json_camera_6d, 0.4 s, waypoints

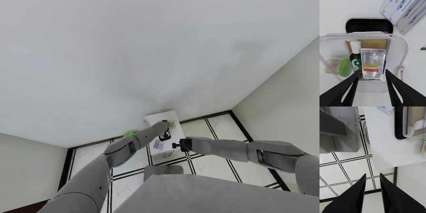R 208 364 880, 0 47 88, -5 -88 47, 33. L 29 236 1016, -6 38 92, -96 24 -16, 64. Base. Camera 1074, 0 -54 -84
{"right": {"position": [0.208, 0.364, 0.880], "rotation": [-0.999, 0.043, -0.028, -0.051, -0.881, 0.471], "gripper": 0.033}, "left": {"position": [0.029, 0.236, 1.016], "rotation": [0.279, 0.894, -0.350, -0.958, 0.236, -0.162], "gripper": 0.064}, "base": [0.000, 0.000, 0.000]}

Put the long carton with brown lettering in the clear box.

{"right": {"position": [0.208, 0.364, 0.880], "rotation": [-0.999, 0.043, -0.027, -0.051, -0.881, 0.471], "gripper": 0.033}, "left": {"position": [0.033, 0.235, 1.012], "rotation": [0.273, 0.896, -0.350, -0.960, 0.228, -0.163], "gripper": 0.063}, "base": [0.000, 0.000, 0.000]}
